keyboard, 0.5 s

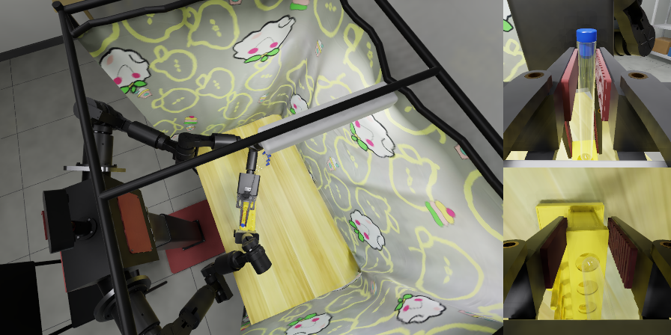R -37 1143 29, -9 99 14, -99 -10 5, 35. L -37 1002 65, -14 10 -99, -99 0 14, 14. Camera 1227, 0 95 30, 100 0 0

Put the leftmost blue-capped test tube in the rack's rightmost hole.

R> x5 L> s1 k1 x7
